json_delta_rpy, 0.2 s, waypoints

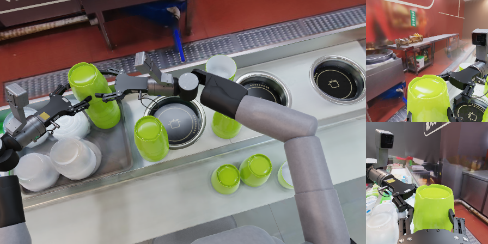R 610 176 356, 33 95 1, 95 -33 1, 70. L 608 251 344, 59 -77 -23, -80 -60 -4, 70. Camera 121 76 1047, 39 -12 -91, -30 -96 0

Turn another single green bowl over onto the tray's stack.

{"right": {"position": {"x": -10.2, "y": 8.4, "z": -18.1}, "rotation": {"roll": -0.5, "pitch": 0.1, "yaw": 1.6}, "grip": 0.99}, "left": {"position": {"x": -3.7, "y": -9.8, "z": -11.2}, "rotation": {"roll": -0.4, "pitch": -0.3, "yaw": -1.4}}}
